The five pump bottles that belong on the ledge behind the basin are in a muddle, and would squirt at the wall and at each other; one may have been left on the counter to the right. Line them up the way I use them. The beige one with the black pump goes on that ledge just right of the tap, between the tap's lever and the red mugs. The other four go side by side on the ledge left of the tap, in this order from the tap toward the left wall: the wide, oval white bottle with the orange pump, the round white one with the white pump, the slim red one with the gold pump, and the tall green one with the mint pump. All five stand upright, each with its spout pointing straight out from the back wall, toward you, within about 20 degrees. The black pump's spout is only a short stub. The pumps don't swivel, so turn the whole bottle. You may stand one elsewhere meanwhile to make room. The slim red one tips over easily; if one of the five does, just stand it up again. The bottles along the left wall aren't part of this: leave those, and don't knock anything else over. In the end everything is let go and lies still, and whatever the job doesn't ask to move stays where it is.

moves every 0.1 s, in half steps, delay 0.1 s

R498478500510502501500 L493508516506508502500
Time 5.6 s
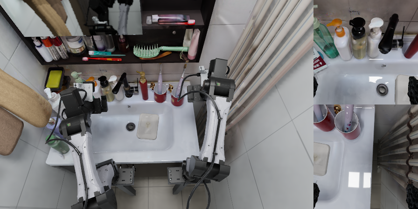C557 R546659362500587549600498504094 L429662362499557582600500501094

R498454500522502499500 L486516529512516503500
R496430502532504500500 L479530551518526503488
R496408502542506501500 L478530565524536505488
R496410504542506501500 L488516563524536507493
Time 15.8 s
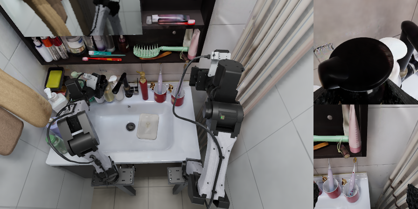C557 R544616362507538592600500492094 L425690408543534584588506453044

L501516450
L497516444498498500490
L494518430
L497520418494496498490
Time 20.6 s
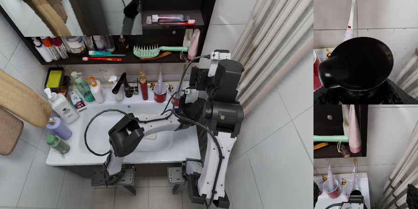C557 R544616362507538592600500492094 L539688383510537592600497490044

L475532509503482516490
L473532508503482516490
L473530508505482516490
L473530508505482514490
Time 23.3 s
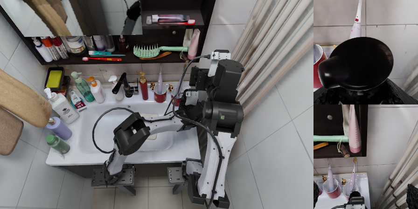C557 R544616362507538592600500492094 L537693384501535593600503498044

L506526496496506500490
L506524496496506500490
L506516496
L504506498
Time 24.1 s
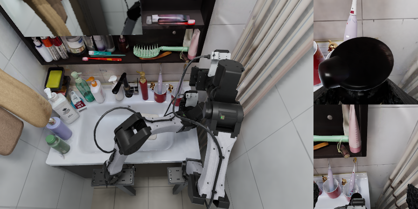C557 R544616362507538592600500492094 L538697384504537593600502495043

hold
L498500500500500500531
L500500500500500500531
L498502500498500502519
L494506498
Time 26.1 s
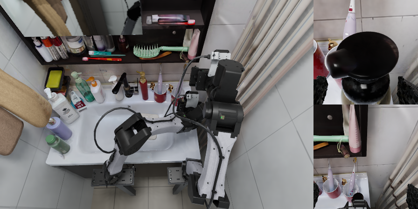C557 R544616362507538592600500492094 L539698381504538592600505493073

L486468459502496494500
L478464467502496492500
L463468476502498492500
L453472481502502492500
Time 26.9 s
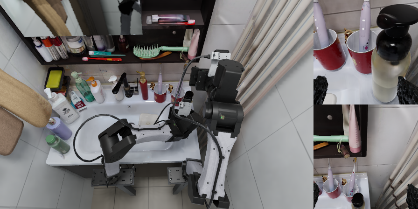C557 R544616362507538592600500492094 L526696371507540591599509488071

L457452521509518481495
L462456528509522483495
L460460532509524485495
L450462537509524485500
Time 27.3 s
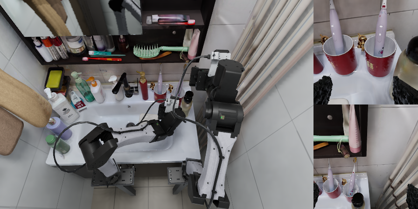C557 R544616362507538592600500492094 L514693374514538591598507482062

L449452543511526485495
L457448546511528483495
L461450544513530485500
L461454544513532487500
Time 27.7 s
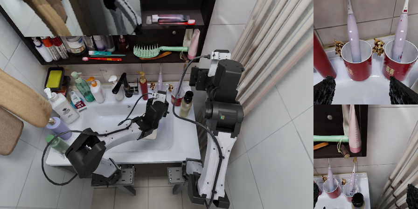C557 R544616362507538592600500492094 L500691381520538590597505477057

L461456544513534487500
L463454544515532489500
L463456542515532489500
L466458538515534491500
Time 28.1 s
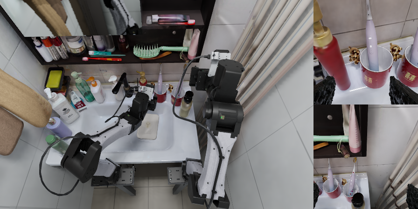C557 R544616362507538592600500492094 L487690390527538588595503469057

L468460534515532491500
L491460521515528491500
L501460520515526491500
L501462522515524491500
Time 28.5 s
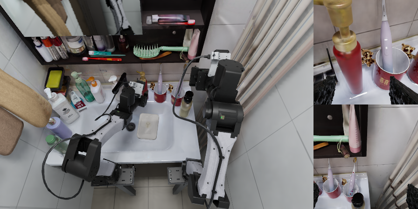C557 R544616362507538592600500492094 L480690394533538586593502463057

L488462529515520491500
L490462529514518493500
L500456526516516493500
L506450526518516493500
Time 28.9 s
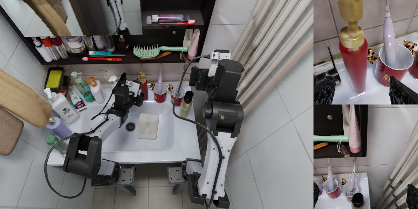C557 R544616362507538592600500492094 L475691396538540583591501458057

L504450526518514493500
L498450528518514493500
L496452528518512493500
L498450530518512493500
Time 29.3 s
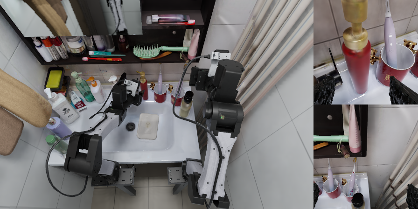C557 R544616362507538592600500492094 L474691397540539583590501456057

L502450526518512493500
L507450524518510493500
L509450521518510493500
L511452521516508493500
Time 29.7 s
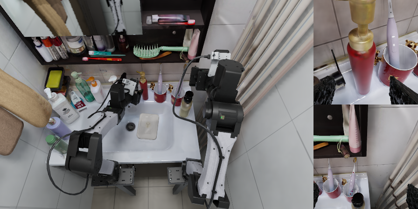C557 R544616362507538592600500492094 L473691398542539582589501454057

L509452521516508493500
L507452520516508493500
L505458516516506493500
L505472510512504497500
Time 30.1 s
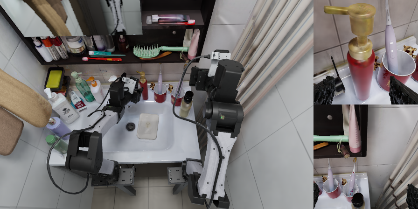C557 R544616362507538592600500492094 L473688399544535582588501452057

L506486504506502498500
L502494502
hold
hold
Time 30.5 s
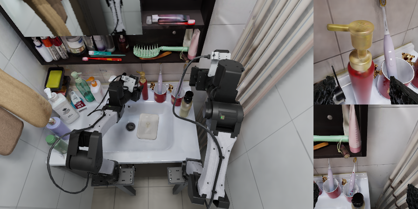C557 R544616362507538592600500492094 L474685400546531583587502451057

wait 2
L507508516
L514516533
L519520543
L518518541
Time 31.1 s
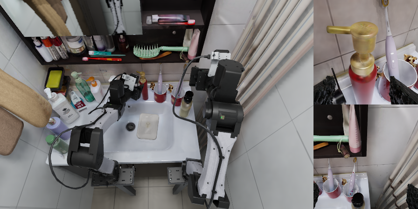C557 R544616362507538592600500492094 L474686404546532583587501451057

L520508533
L515500521
L513500517
L509502517
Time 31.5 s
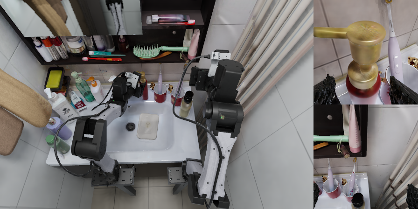C557 R544616362507538592600500492094 L477689409547532582587501450057

L511506519
L511506517
L511508515
L511508515
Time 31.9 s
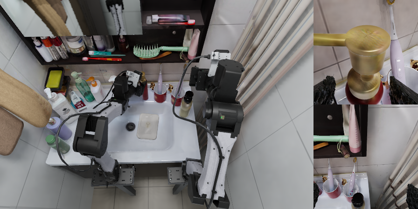C557 R544616362507538592600500492094 L478689411547532582587502450057

L509506515
L507504510
L506502504
L504502502
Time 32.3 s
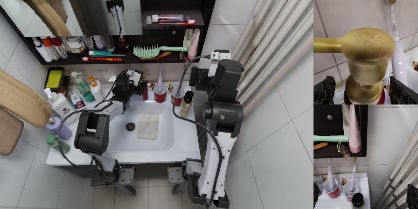C557 R544616362507538592600500492094 L479690413547532582587502450057

L504504500
L504504500
L504504500
L502504500
L500504500
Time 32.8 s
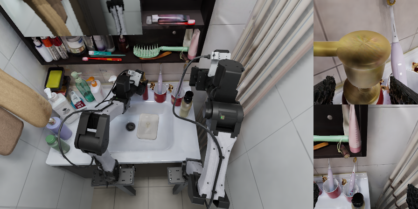C557 R544616362507538592600500492094 L480690413546531583587503450057

L498504500
L500504500
L500504500
hold
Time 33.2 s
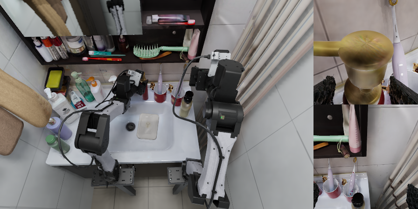C557 R544616362507538592600500492094 L479690413545531583588502452057

hold
hold
hold
L500500498500500498466
L500500498500500498466
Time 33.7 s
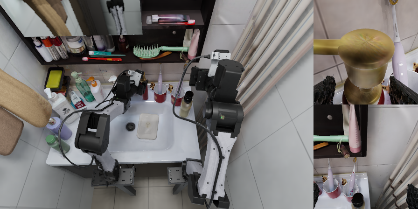C557 R544616362507538592600500492094 L479690413545532583588502452049

L500502498500500500483
L500502498500500500491
L500502498500502500491
L500502498500502500492
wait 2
L500494498
L500486498
L500476498
L500466498
L500466500
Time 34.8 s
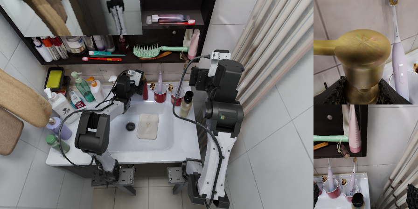C557 R544616362507538592600500492094 L479690414545532583588502452032

L500466498
L500468498
L500468498
L500468498
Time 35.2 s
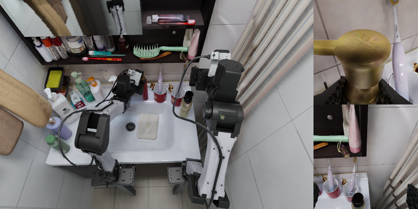C557 R544616362507538592600500492094 L479690414545532583588501452032

L500468498
L500468498
L500468498506500498490
L500470500508500498490
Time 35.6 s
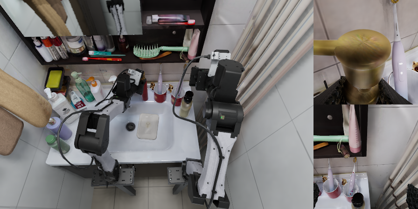C557 R544616362507538592600500492094 L479690413545535582588501452032

L502470502510500497490
L502472504510500497490
L502476504510500499490
L502480506508500498490
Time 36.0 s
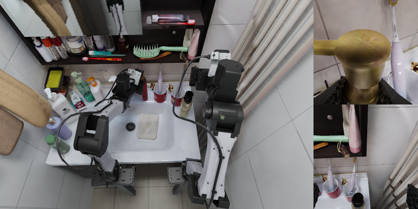C557 R544616362507538592600500492094 L479689413545535582588501452032

L502482506508500498490
L502484506508500498490
L502486504506500498490
L500492502
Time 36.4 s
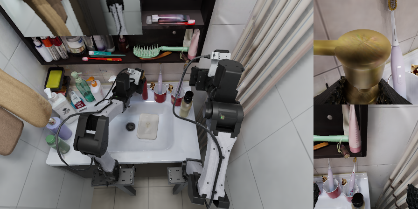C557 R544616362507538592600500492094 L479687413545533583588501452032

L500496502
hold
hold
hold
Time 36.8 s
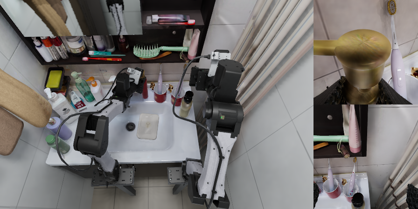C557 R544616362507538592600500492094 L479686413545531584588502452032

hold
L507500480
L512498461
L520500439
L523514421494496500490
L527530417490492501490
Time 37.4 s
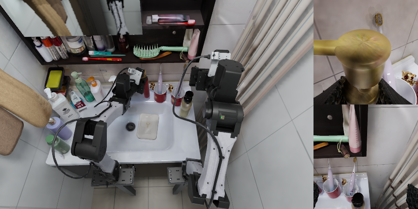C557 R544616362507538592600500492094 L483679406548526584586503449032

L529536418488490503490
L522540431488488503490
L524544435486486505490
L526552437482484505490
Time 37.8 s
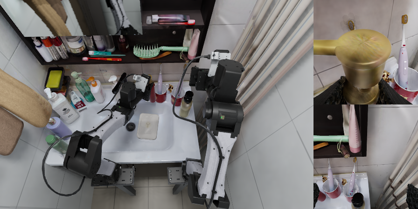C557 R544616362507538592600500492094 L491676396550523584586502448032

L530560436480484507490
L534564436478484507490
L534568442477480509490
L531570446479480511490
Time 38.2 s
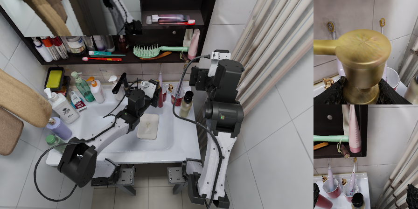C557 R544616362507538592600500492094 L503674384550522583586499448032

L531572450479480511490
L531570452481478511490
L531568456481478513490
L536566462483478513490
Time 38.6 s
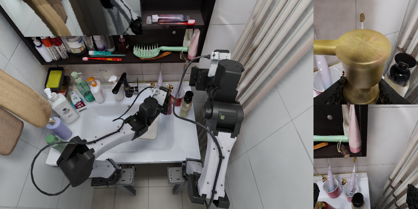C557 R544616362507538592600500492094 L513675375550524583586496449032

L542566470485476515490
L545562477487476515490
L549560479489478515490
L545558485489478513490
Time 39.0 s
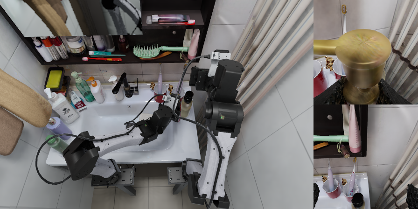C557 R544616362507538592600500492094 L526678366548527583587493452032

L539558490491480515490
L516556497493480518490
L508556498493482518490
L506556498493484520490
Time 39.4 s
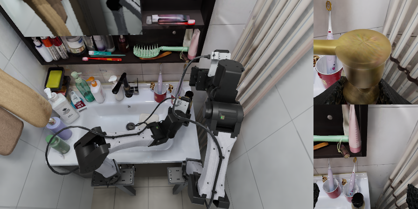C557 R544616362507538592600500492094 L534678364546527584588491454032

L510558499493486520490
L510560497495486522490
L502562498495486522490
L498562500495488522490
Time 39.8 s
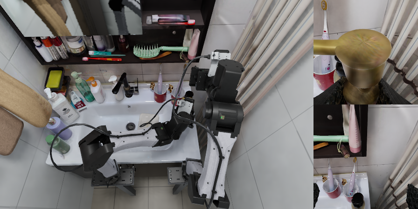C557 R544616362507538592600500492094 L538678362546527585589490455032

L498560500495488522490
L500558500495488522490
L502558498495488522490
L498560500495488524490
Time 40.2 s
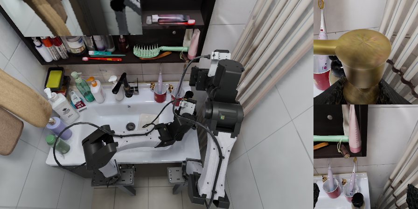C557 R544616362507538592600500492094 L541679361545527585589489456032

L492562504495488524490
L486562505495488524490
L484560505495490524490
L484560505497490524490
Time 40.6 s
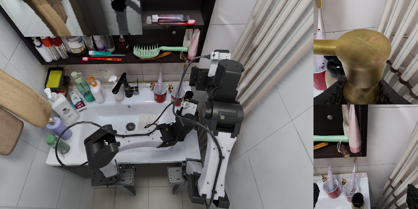C557 R544616362507538592600500492094 L542679361545527585589489456032

L486560505497490524490
L486554503497492522490
L488540499497494518490
L490520499497496510490
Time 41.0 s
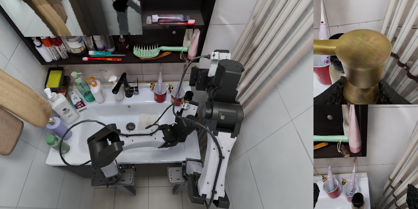C557 R544616362507538592600500492094 L540685362539532586591496460032

L494508500
L496504500
hold
hold
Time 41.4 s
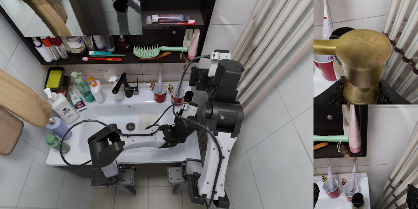C557 R544616362507538592600500492094 L539686362538534586592498461032

hold
L504498500500502498490
L506496498500504496490
L506500498
L506506498
L506510498
L506514498
L506518498
L506520498
L504522498
